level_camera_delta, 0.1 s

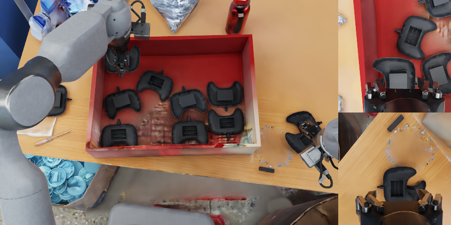R 439 1040 267, 14 96 24, -59 -12 80, 84. L -145 1021 531, -1 100 9, -2 9 -100, 69. Camera 1135, 0 94 33, 100 0 0

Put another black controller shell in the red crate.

R505542507500500501501 L492554502497500500476
